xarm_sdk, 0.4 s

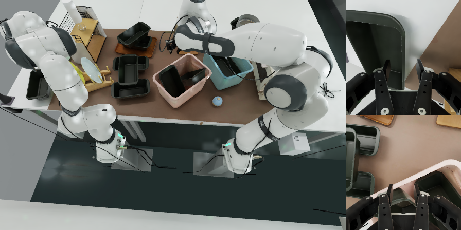R 437 32 268, 18 26 -95, 30 -93 -19, 41. L 380 885 89, -41 16 -90, 28 -91 -29, 49. Camera -272 -10 951, 41 3 -91, 8 -100 1
right.set_servo_cartesian([437.1, 31.6, 268.0, -168.5, -14.2, 15.2])
right.set_gripper_position(397)
left.set_servo_cartesian([380.3, 885.1, 88.8, -161.9, 19.1, 23.0])
left.set_gripper_position(478)

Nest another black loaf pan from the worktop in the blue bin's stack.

right.set_servo_cartesian([432.2, 107.1, 265.2, -167.9, -12.4, 12.4])
right.set_gripper_position(403)
left.set_servo_cartesian([380.2, 885.1, 88.7, -161.9, 19.1, 23.1])
